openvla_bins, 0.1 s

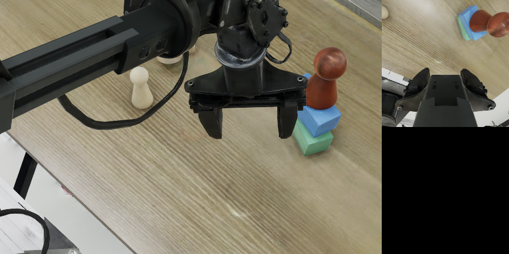R 53 -5 542, 15 57 81, 98 -2 -17, 51. Camera 601, 0 -47 -88

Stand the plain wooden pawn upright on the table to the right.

125 126 130 129 128 130 255
